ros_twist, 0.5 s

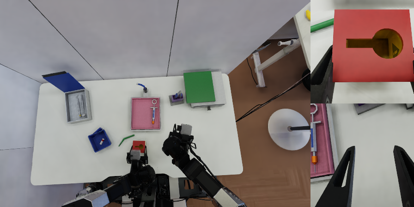R 328 -171 176, 75 -11 -65, -22 -97 -9, 42. L 233 42 60, 79 -7 -61, -8 -100 1, 66. Camera 286 -58 960, 20 0 -98, -5 -100 -1

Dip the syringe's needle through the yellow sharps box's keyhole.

right_twist: {linear: {x: 0.068, y: 0.119, z: -0.049}, angular: {x: -0.03, y: 0.17, z: 0.11}}
right_gripper: {position: 0.041}
left_twist: {linear: {x: 0.001, y: -0.001, z: -0.011}, angular: {x: -0.01, y: 0.00, z: 0.00}}
left_gripper: {position: 0.088}
